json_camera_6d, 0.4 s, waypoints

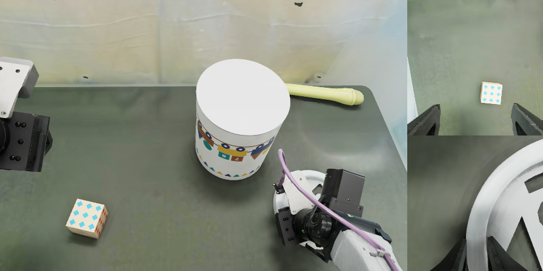R 175 177 715, -22 11 97, 95 -22 24, 16. L -250 6 458, -5 5 100, 99 14 4, 60. Camera 713, 10 -51 -86
{"right": {"position": [0.175, 0.177, 0.715], "rotation": [-0.239, -0.969, 0.061, 0.947, -0.218, 0.236], "gripper": 0.016}, "left": {"position": [-0.250, 0.006, 0.458], "rotation": [0.135, -0.989, 0.059, 0.990, 0.138, 0.042], "gripper": 0.060}}

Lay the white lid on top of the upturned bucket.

{"right": {"position": [0.177, 0.087, 0.574], "rotation": [-0.210, -0.977, 0.038, 0.961, -0.199, 0.190], "gripper": 0.012}, "left": {"position": [-0.250, 0.006, 0.458], "rotation": [0.135, -0.989, 0.060, 0.990, 0.138, 0.042], "gripper": 0.060}}
